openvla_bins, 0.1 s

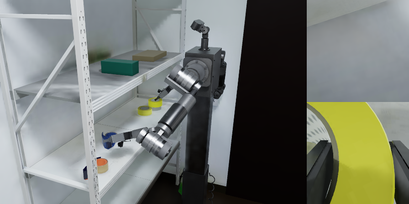R 28 -28 2421, -70 55 45, 31 -34 89, 27. L -262 228 1612, -86 25 45, -46 1 -89, 80. Camera 900, 0 -94 -34

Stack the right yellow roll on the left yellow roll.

105 131 114 129 118 124 0 128 128 128 128 128 128 255
